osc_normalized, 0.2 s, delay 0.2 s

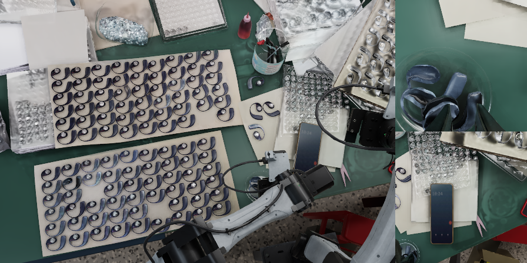R 234 -394 309, 44 -18 -88, -38 -93 0, 98. L 188 -211 41, 29 -2 -96, -9 -100 -1, 20. Camera 62 19 1049, 30 -6 -95, -20 -98 0

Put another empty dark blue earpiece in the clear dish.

[0.000, 0.000, 0.000, 0.000, 0.000, 0.000, -1.00, 0.004, -0.015, 0.123, -0.062, -0.021, 0.000, 0.60]
